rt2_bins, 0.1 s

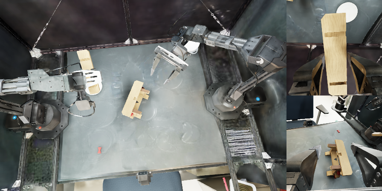R 67 -108 259, -75 60 -28, 52 80 30, 62. L 107 181 262, 48 -4 -88, -3 100 -6, 45. Camera -222 -22 923, 31 -2 -95, -10 -99 -2

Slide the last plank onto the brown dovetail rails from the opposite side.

0 126 129 134 131 129 128 2 124 128 130 127 125 124 255
